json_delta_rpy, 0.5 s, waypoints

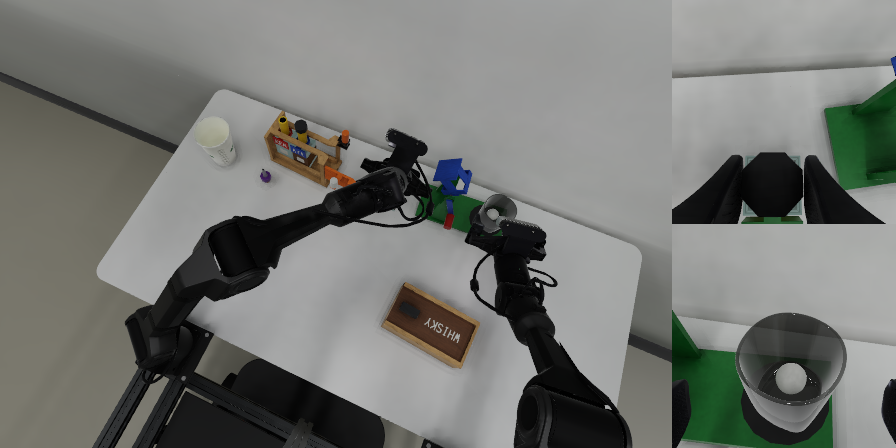R 508 -232 108, 84 16 -52, 18 -98 0, 99. L 512 11 149, 62 -3 -78, -6 -100 -1, 28. Camera 109 -19 869, 31 14 -94, 42 -91 0

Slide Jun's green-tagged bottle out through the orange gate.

{"right": {"position": {"x": 0.0, "y": 0.1, "z": -0.2}, "grip": 1.00}, "left": {"position": {"x": -4.7, "y": -12.0, "z": -0.2}, "rotation": {"roll": -0.5, "pitch": -1.4, "yaw": -0.5}, "grip": 0.00}}
